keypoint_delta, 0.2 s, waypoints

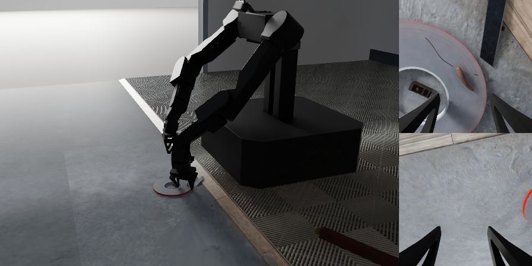R -154 788 1926, -13 99 -3, 17 0 -98, 61. L -65 866 1683, 8 98 19, 93 -1 -37, 65. Camera 883, 0 34 94, 100 0 0

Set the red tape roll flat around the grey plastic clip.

R500500500501500495499500504 L503493498507498498497501499
